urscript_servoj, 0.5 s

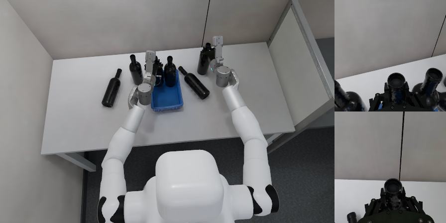R joints 54 19 -36 -53 44 24 -10, 773 -206 214, 93 11 -34, 11 -99 0, 26. L joints -42 11 31 -78 -38 36 21, 697 77 236, 92 -19 -33, -20 -98 0, 27. Camera -23 44 1222, 40 -1 -91, -7 -100 -2
servoj([0.9444, 0.3238, -0.6322, -0.9303, 0.7619, 0.4267, -0.1715]) # right
rq_move(159) # right
servoj([-0.7416, 0.1994, 0.5496, -1.3586, -0.6605, 0.6350, 0.3619]) # left
rq_move(159) # left

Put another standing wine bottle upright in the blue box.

servoj([0.9781, 0.3486, -0.6157, -1.0171, 0.7866, 0.5325, -0.1871]) # right
rq_move(255) # right
servoj([-0.7200, 0.2052, 0.5661, -1.3316, -0.6454, 0.5949, 0.3484]) # left
rq_move(75) # left
